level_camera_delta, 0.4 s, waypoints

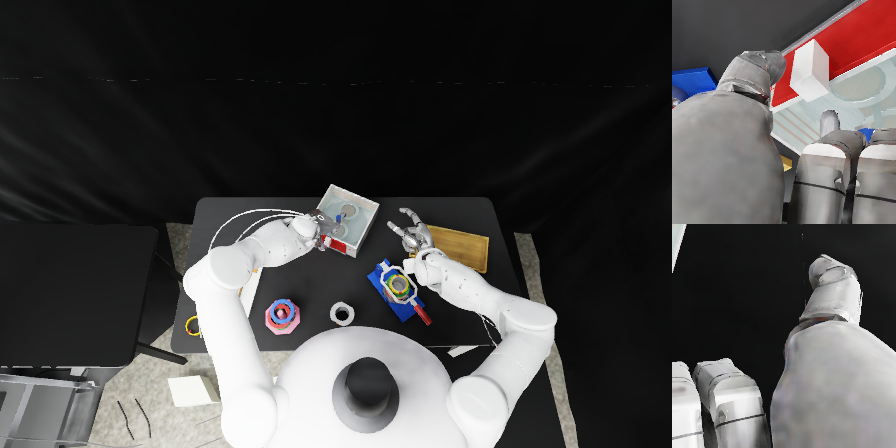R 188 1116 566, -86 4 51, -46 -51 -73, 94, tips -54 -49 196, -52 -159 194, -18 -80 94, 2 -80 88, 23 -81 82. L -37 1168 522, 0 100 1, 45 0 89, 47, tips -44 74 196, -44 131 198, -17 77 97, 3 78 91, 24 78 85. Camera 1295, -1 90 45, 100 1 0

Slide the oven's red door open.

L500517500500500499483t502505499i502493499
